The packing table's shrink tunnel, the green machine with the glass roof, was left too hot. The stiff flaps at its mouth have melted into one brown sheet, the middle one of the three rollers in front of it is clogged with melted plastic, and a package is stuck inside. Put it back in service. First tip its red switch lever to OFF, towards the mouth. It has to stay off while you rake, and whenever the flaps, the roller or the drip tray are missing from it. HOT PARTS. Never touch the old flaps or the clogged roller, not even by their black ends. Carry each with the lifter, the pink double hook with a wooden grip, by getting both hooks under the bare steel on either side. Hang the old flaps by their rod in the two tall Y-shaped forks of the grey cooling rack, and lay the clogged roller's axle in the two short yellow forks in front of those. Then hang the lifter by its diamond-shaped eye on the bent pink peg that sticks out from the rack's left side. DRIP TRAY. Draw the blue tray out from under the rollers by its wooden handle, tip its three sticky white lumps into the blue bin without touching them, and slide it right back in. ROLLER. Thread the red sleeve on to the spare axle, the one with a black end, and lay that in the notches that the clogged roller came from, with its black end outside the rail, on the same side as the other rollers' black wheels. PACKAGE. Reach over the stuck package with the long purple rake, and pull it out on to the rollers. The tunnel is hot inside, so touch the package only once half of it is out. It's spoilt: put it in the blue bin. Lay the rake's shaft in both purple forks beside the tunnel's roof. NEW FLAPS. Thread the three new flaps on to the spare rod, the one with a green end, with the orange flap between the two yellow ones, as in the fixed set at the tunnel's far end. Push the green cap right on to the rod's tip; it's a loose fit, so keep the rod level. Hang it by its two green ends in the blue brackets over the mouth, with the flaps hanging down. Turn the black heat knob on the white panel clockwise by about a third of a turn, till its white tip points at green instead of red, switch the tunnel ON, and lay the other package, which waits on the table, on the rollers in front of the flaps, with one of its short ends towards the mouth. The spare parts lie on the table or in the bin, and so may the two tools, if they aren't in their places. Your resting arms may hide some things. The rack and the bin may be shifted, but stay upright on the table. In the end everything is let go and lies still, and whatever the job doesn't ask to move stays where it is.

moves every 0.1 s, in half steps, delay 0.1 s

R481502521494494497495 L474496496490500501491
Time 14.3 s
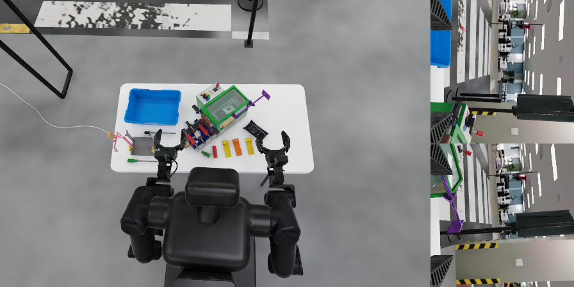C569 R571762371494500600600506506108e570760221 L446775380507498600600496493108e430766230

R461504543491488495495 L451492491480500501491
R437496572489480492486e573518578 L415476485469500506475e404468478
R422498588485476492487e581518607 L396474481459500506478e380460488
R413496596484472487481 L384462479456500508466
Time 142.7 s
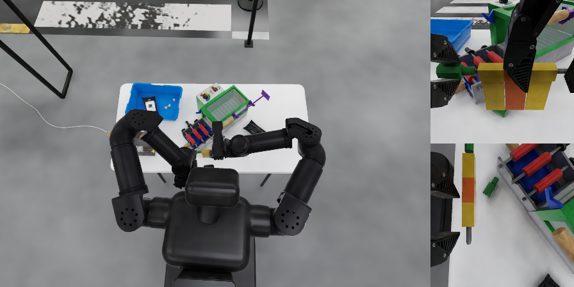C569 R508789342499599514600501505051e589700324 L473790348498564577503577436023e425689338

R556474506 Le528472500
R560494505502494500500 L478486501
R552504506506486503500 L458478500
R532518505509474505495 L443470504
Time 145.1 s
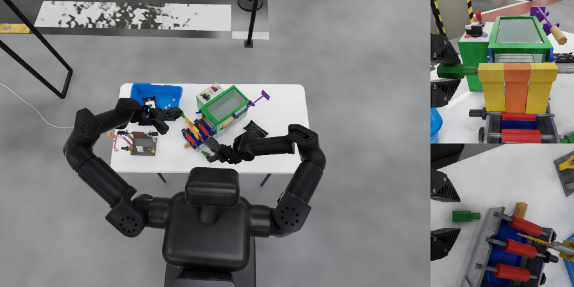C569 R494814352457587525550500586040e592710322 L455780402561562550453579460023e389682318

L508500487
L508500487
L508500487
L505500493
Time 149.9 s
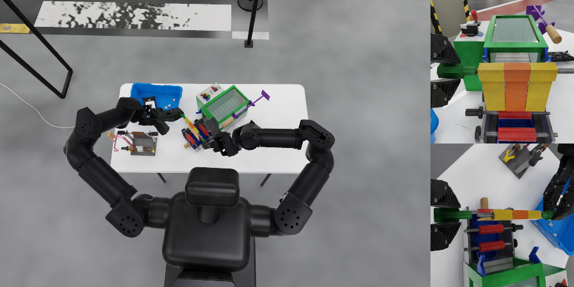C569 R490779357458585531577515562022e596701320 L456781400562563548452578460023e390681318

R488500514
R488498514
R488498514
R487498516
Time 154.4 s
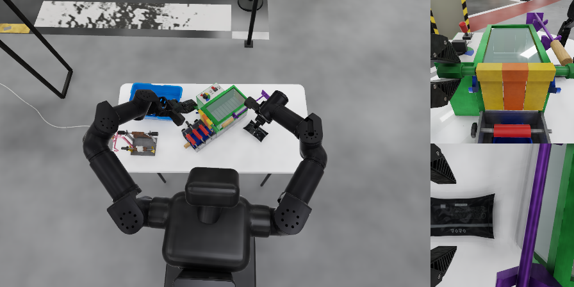C569 R565813394494600506566500575089e591703324 L474780412562562548453579460023e400687328

hold
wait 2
L500514500
L502526502
L502528500
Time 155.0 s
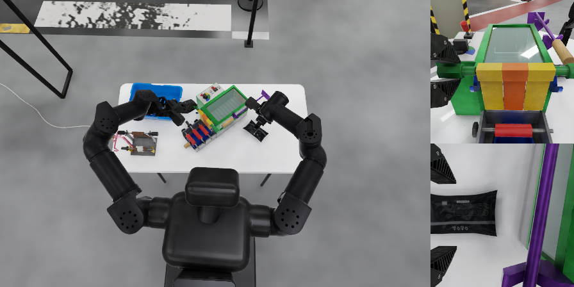C569 R565813393494600506565500576089e590704324 L474783413562562548453579460023e401688328

L504522499
L504514499
L504510499
L504504501502502500514
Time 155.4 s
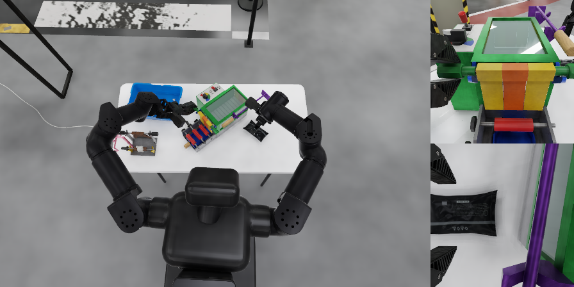C569 R565813394494600506565500576089e590704324 L474786413562562548453579460023e402690329

L502502500502502502514
L502500498500500502512
L502502498500500500506
L503502496
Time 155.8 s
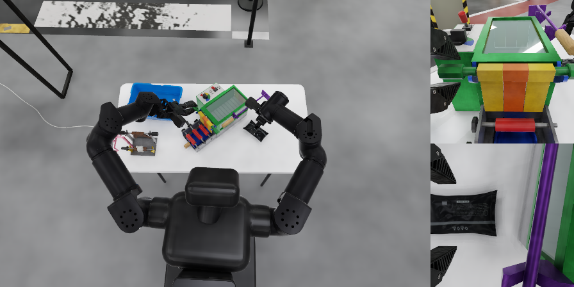C569 R565813394494600506565500576089e590704324 L474786413562562549452579461035e402690329

L501502496
L501502496
hold
hold
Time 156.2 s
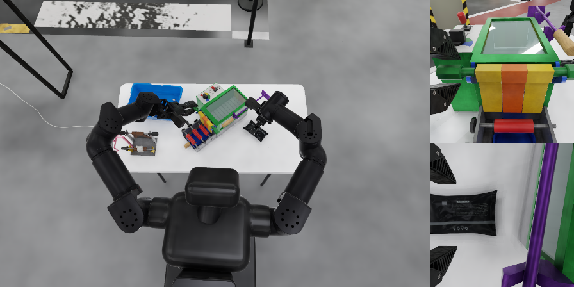C569 R565813394494600506566500576089e590704324 L474786413562561549452579461035e401690329

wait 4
L484484487
L465466475
L465454479501496508500
L478452485502494516500
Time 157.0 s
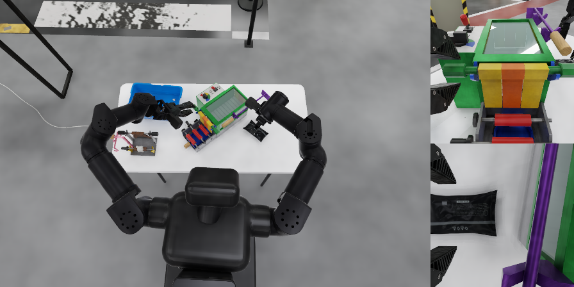C569 R565813394494600506566500576089e590704324 L468782409559564549450577460035e399684326

L510446501502490531500
L524448516502484541500
L547448523503484549496e580430520
L551456528502482553500e609442530
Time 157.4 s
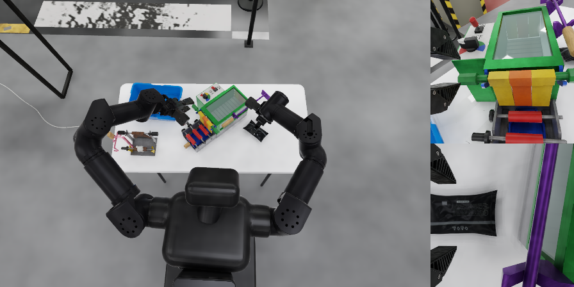C569 R565813394494600506566500576089e590704324 L470773412533577555435560454035e407672326

L566468530504482553500
L568480532504482553500
L568496534502480553500
L567506536503480551500e661562530
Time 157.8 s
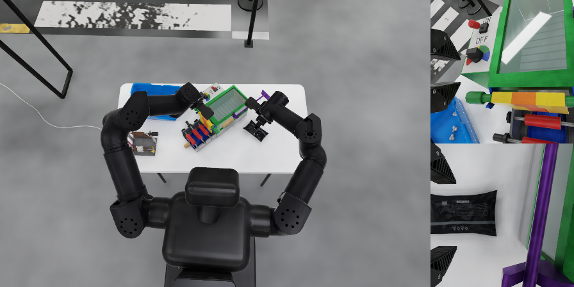C569 R565813394494600506566500576089e590704324 L479769417497582558425536445032e430668332

L560510531504484541500e605598532
L551516522502486531500
L529516508498492514500
L519516497
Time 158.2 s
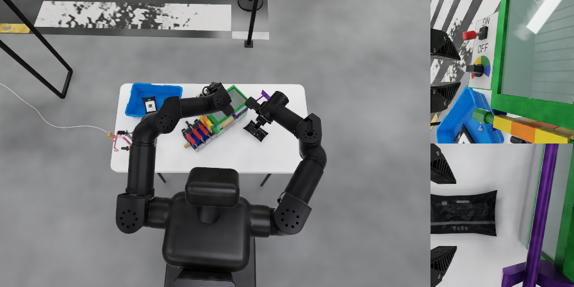C569 R565813394494600506566500576090e590704324 L490770423468575558423515438032e451683337

hold
hold
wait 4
L495514509
L487528520
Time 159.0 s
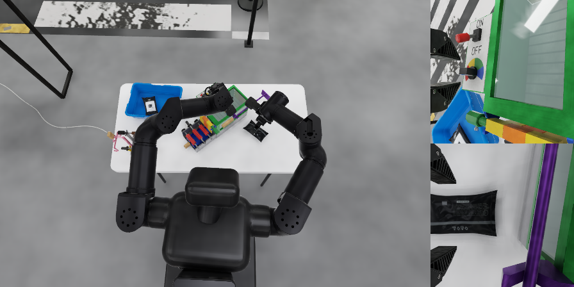C569 R565813394494600506566500576090e590704324 L490771424468576557423515438032e452688338

L484536524
L485534522e491550507
L489530519e491548505
L490530513
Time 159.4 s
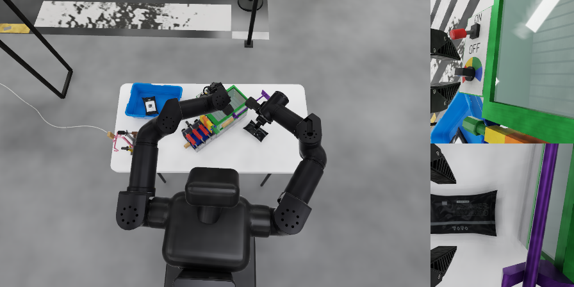C569 R565813394494600506566500576090e590704324 L487777428468575558423515438032e451694338

L497516508500498498494
L499504504502498498494
L504500501500500500488
L504500501500502500488
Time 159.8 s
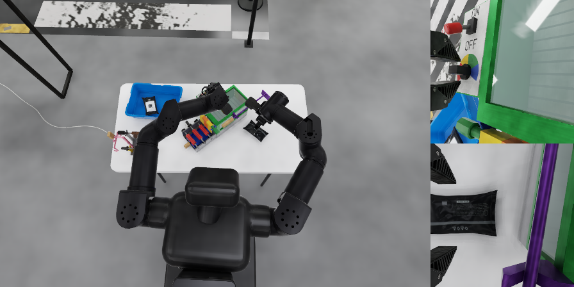C569 R565813394494600506566500576090e590704324 L486778429468576557424515437026e451697339

L502500500500502500488
L502502500500500500489
L500500502500500500490
L500500500500500500492
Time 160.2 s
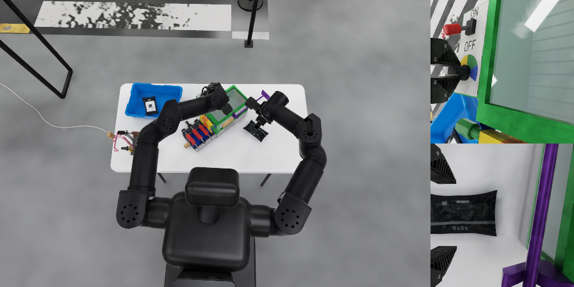C569 R565813394494600506566500576090e590704324 L486779429468576557424515437014e451697339

L500500500500500500495
L500500500500500500495
L500500500500518502504
L502500502499536504500
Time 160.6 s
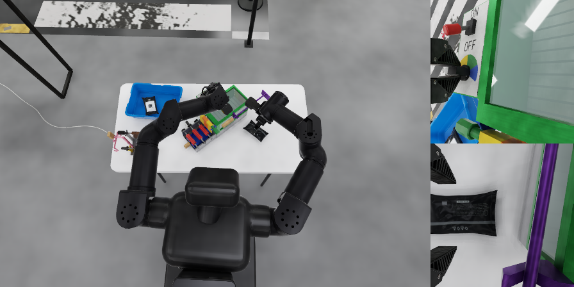C569 R565813394494600506566500576090e590704324 L487779429470576558421515440014e448696339

L502500500497552504500e422484505
L502500502497560504500e417488502
L504500501498560502500
L504500501499560504500
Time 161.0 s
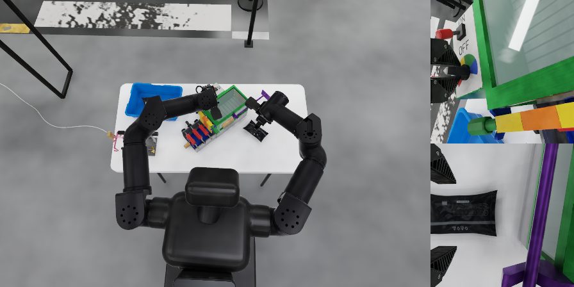C569 R565813394494600506566500576090e590704324 L487779430493576565403511477014e436692339

L502498500501562506500
L502498500499562506500
L502498500499560506500e473490494
L502498500501560506500e478496497
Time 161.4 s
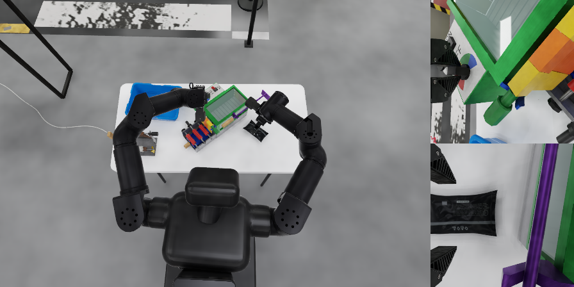C569 R565813394494600506566500576090e590704324 L488779430516576563402507517013e429688338

L504498499501560504500
L502498500501560504500
L502498500504560503500
L502500498503558505500
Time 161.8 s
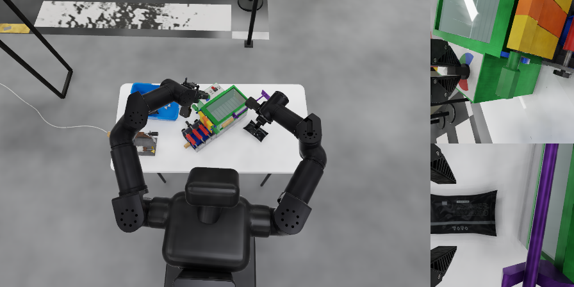C569 R565813394494600506566500576090e590704324 L489779429543576549422503563013e426687338

L502500498503558505504
L502500498505560505500
L502500498506560503500
L502500498504560503500e517546509
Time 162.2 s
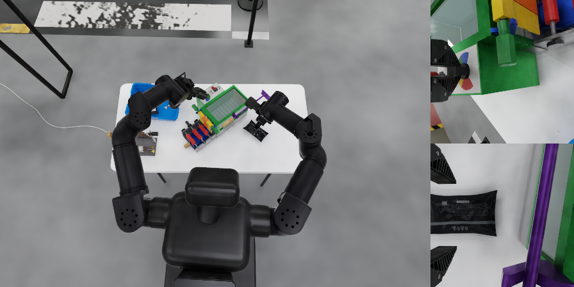C569 R565813394494600506566500576090e590704324 L489779429558576529457498590012e429690338

L502500500504552501500e521552507
L504500501502540498500
L502500500502522500500
L502500502502506500500
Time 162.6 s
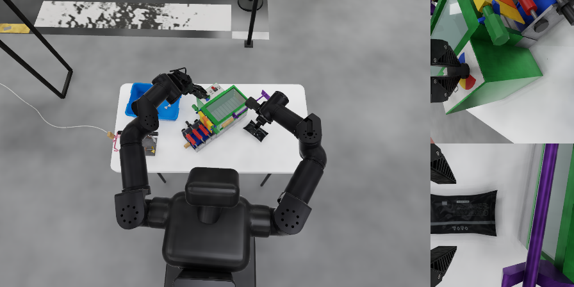C569 R565813394494600506566500576090e590704324 L489779428563577512485497599013e432697339

hold
hold
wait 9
R500520500 L504498501500500500514
R500538500500498500500 L504498501500500500514
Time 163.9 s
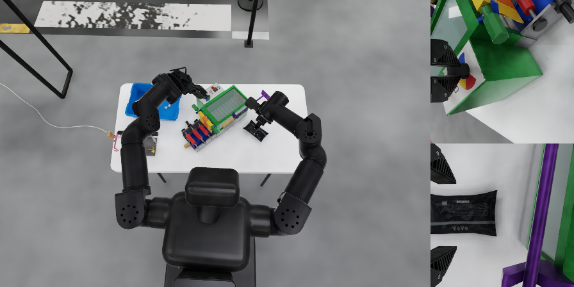C569 R565814394493600506566500576090e590705324 L489779428563577512485496599014e433697339

R501550494 L494476499500500500512
R501550494498498500500 L482454499500500500506
R498544498 L483454504510504501500
R498542498 L493470503518508505500
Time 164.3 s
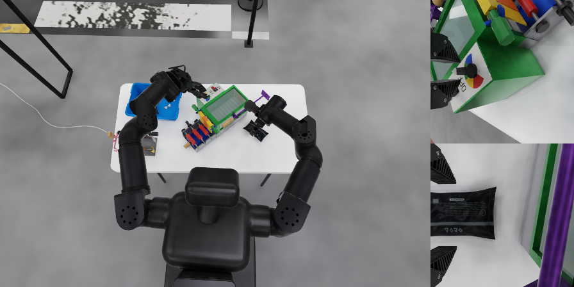C569 R564823394493600506564500576090e587709324 L488772429563576514486493599026e430693339

R498534498 L508492501533516511494
R500530498 L517500507548522515494
R500518498500500500494 L522506503552526518488
R501508496500500500494 L522508503556528518490e477484493
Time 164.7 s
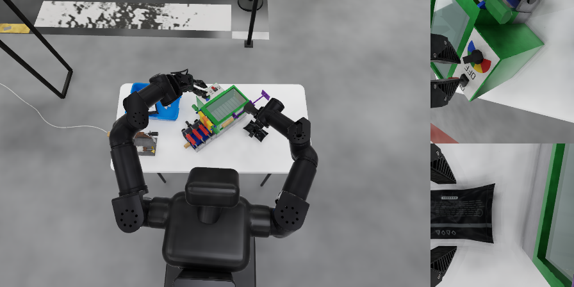C569 R564828394493600506564500576089e585712325 L491771431559575530502461592020e424686337

R502502498500500500488 L521508505556526518489e483492493
R502502500500500500488 L524508503554526516493
R500502500500500500488 L522506501544522515494
R502502498500500500488 L512510502534518513500
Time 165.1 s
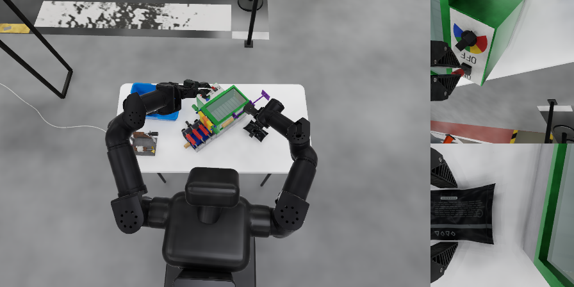C569 R564828394493600506564500576076e585713325 L495772434557566549523430568007e423684336

R500500498500500500488 L506506501519510509500
R500500500500500500488 L498506500
R500500500500500500488
R500500500500500500488
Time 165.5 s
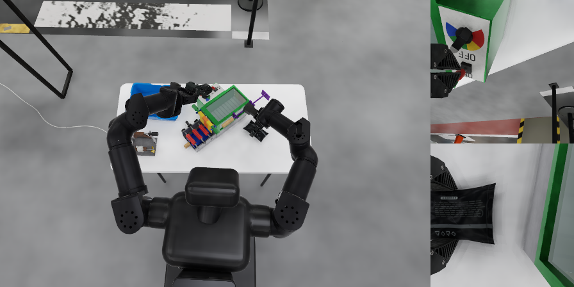C569 R564828394493600506564500576063e585713324 L496773434557564551528426561003e424684336

R500500500500500500488
R500500500500500500488
R500500500500500500488
R500500500498500500494
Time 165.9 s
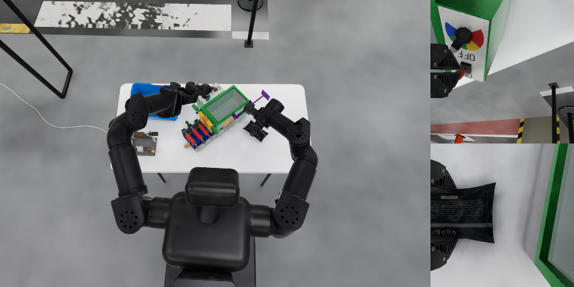C569 R564828394493600506564500577058e585713325 L496773434557564551528426561003e424684336

R500500500500500500494
R500500500500500500494
R500500498500500500504
hold
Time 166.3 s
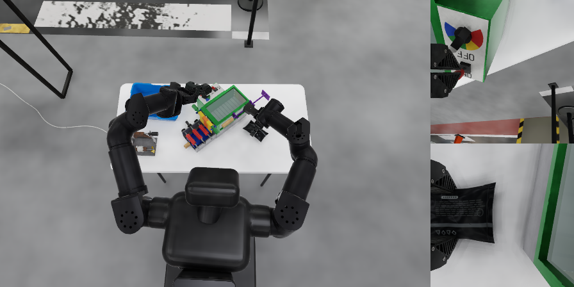C569 R564828394493600506564500577058e585713325 L496773434557564551528426561003e424684337

hold
L509510505
L521520511
L529524512
L528518514
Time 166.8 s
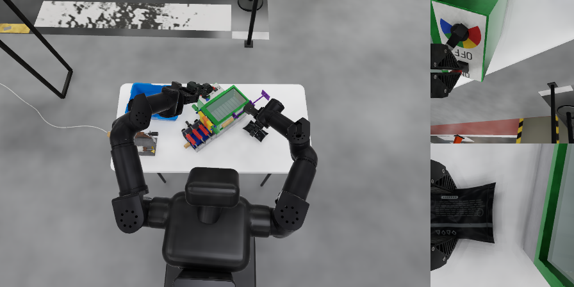C569 R564828394493600506564500577058e585713325 L497774435557564552529426560003e426685337

L500500500500500500500
L500500500500500500500
L494506499
L497504493
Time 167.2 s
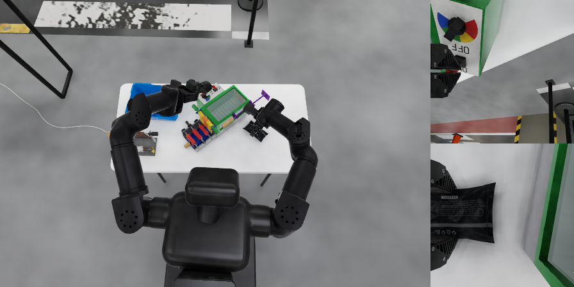C569 R564828394493600506564500577058e585713325 L496773437556564553529425560003e426685337

L499500496e496498499
hold
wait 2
L509506495497506508500
L517512492495514518500
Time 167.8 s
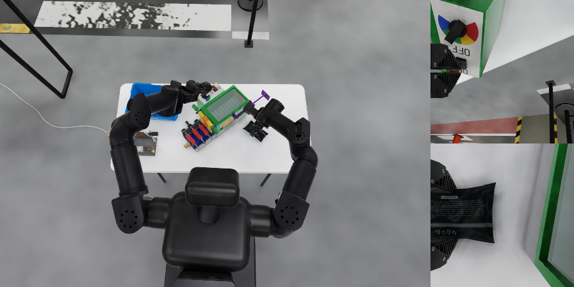C569 R564828394493600506564500577058e585713325 L496773436555565551531426560003e427685337

L524506502498510512500
L521504511499504504500
L520504513
L524506514e509530505
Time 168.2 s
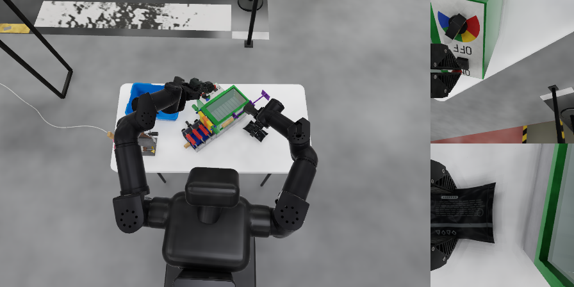C569 R564828394493600506564500577058e585713325 L500774438554569548539429559003e431687338

L523504511e505530505
L520500513
L513498510
L511498506
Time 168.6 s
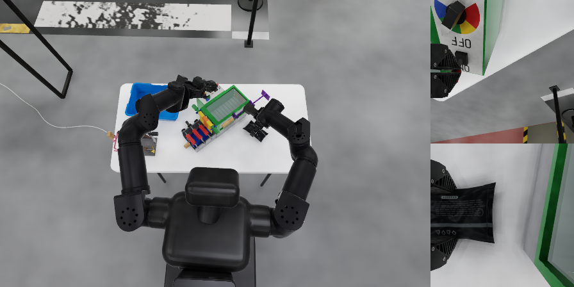C569 R564828394493600506564500577058e585713325 L503775440554569548539429559003e432691339

L508498503
L506500501
L506500499
L504500499
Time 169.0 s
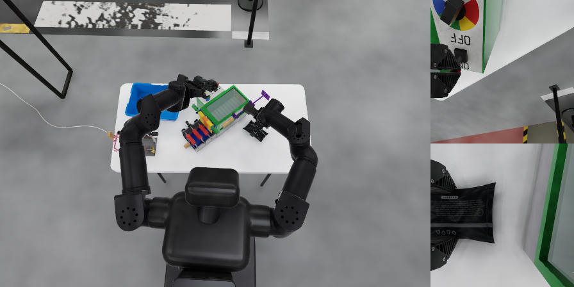C569 R564828394493600506564500577058e585713325 L504774441554569548539429559003e433691339

L504500499
L504500499
L504500499
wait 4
R503478492 L488476488
R508454485500496500500 L473454476
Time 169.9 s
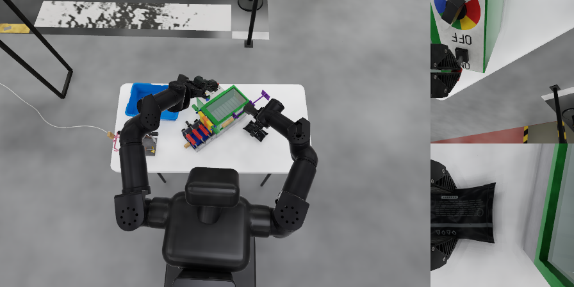C569 R565827392494600505564500576058e587711324 L504774439555569547539429559003e431689338

R489438478502484500500 L446446472500494498506
R466438471504474501500 L432454466496492497506
R436450454504462501500 L409478456491488495514
R423456444506456501500 L393490456489482490513e401474461
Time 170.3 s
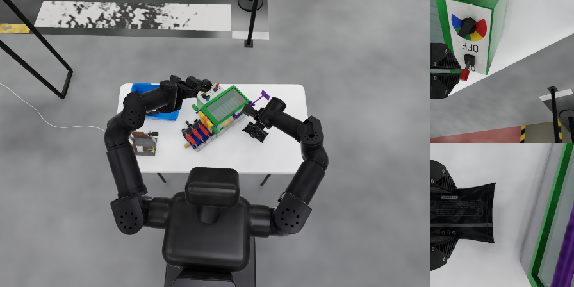C569 R559816386493600506551499586058e594704322 L492764432554569548533430563008e418680333

R410468436506452501500 L379500454485478490521e394486454
R409476434506454501500 L384500449486480488515
R405484431504454503500e502498498 L384494451488480488522
R405488431504454501500e495502503 L380500450486478488516
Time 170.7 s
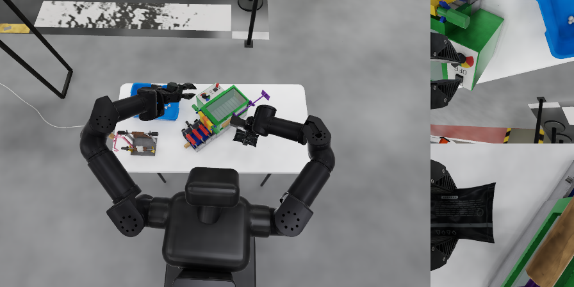C569 R544812375491599507525495597058e596699321 L471765424553569549520434572027e401677325

R401490429504454503500 L382498450486480488522
R399490429504454503500 L382498452488480488516
R403488431504454501500 L384498453488480488522
R403488431506454501500 L388500453488480488515
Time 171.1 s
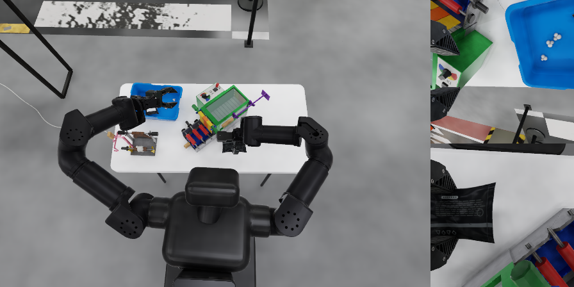C569 R526810361488599507494493600058e593699323 L447765414552570550503440580051e385678311

R401488431506454501500 L407498462489482490516e438538426
R403490433504454501500 L425498471491486493510e451542436
R398488455504454501500e433500527 L464494485497494495507
R396488477504458499500e427502526 L488494498
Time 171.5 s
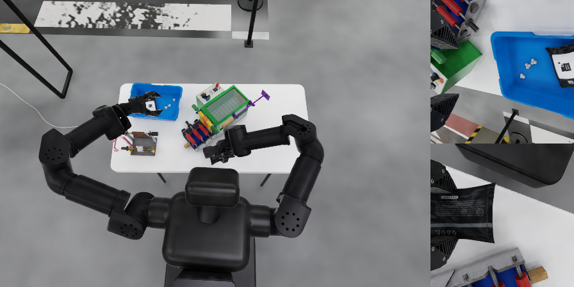C569 R507808349486599506463489592058e583697327 L430765407550570550491447584068e374683298

R400486518504468501500
R408486551502476500500
R425486584504486501500
R431488595504490501500
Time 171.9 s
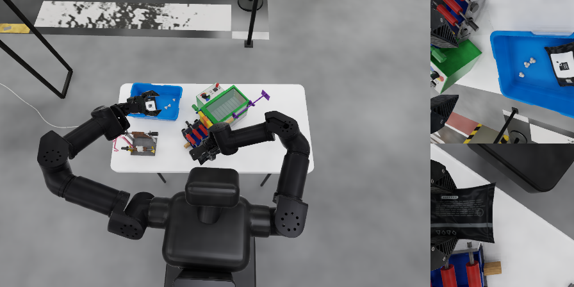C569 R486805355485599505443487581058e567697331 L430764407550570550490447584070e373684297

R437488600502492500500e441528505
R435490598502492500500e435540503
R440492580500494502500
R447492569500494500500
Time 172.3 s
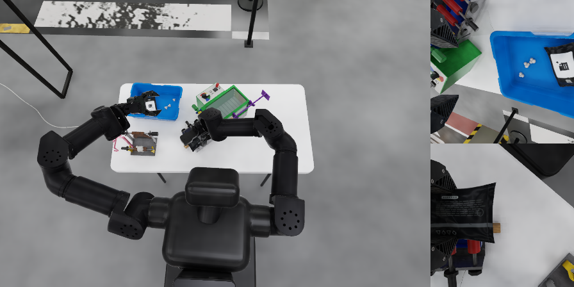C569 R474803374485599505438487577058e556701332 L430765407550570550491447584070e373684297

R470494542
R488498514e490516499
Re504512499
R497500495
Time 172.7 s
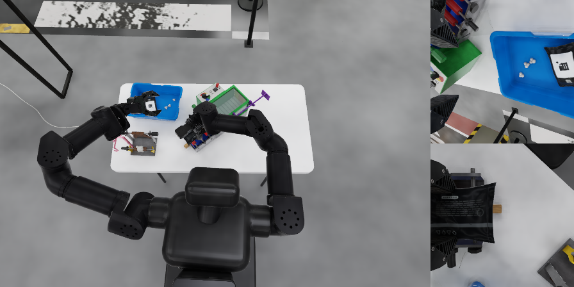C569 R471803379485599505437486576058e549704332 L430765407550570550491447584070e373684297

R496498497
R496498497
hold
hold
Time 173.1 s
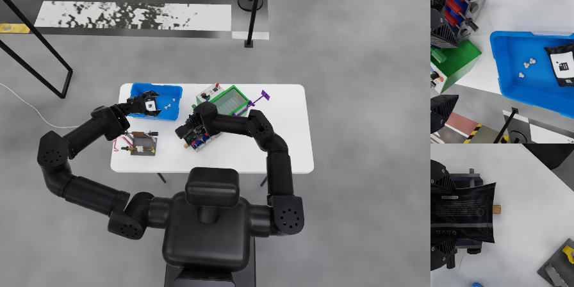C569 R471802379485599505437487577058e550705332 L429765407550570550491447584070e373684297

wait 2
R504514503
R507528507
R509532507
R507530507e505534495
R505520505e507532495
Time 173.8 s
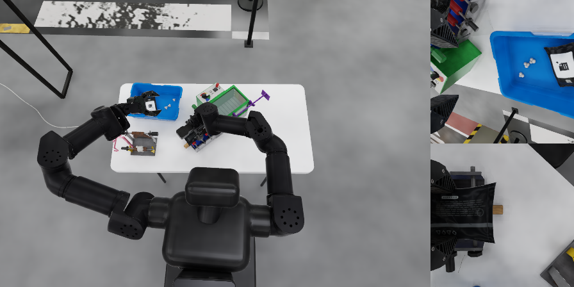C569 R472807381485599506436486576058e549708331 L429765407550570550491447584070e373684297

R502516498
R504508501500502502534
R502504502500502500534
R502502500500500500528
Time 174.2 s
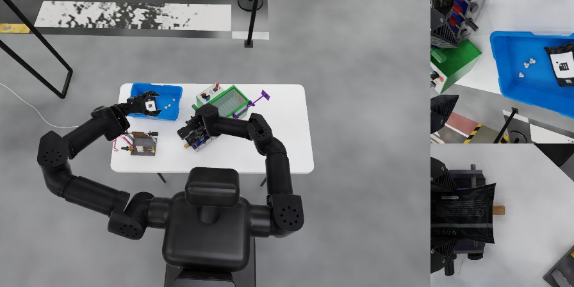C569 R472809380485599505437486577079e550711331 L429765407550570550491447584070e373684297

R500500500500500500513
hold
hold
hold
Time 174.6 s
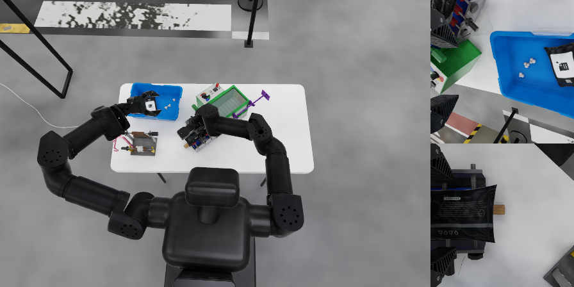C569 R472809380485599505437486577092e551710331 L429765407550570550491447584070e373684297

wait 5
R501474496
R501446490
R513428482501510504500
R524430471501520508500e570478502
R545434454498534512500e594494496
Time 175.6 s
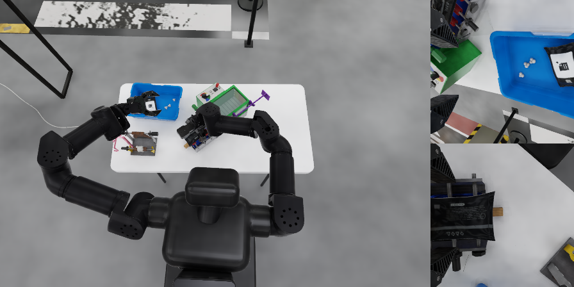C569 R476798377484598506444485581092e559706331 L429765407550570550491447584070e373684297

R556436437496546516500
R565438429495550518500
R565436429495550518500
R570442436495552518500
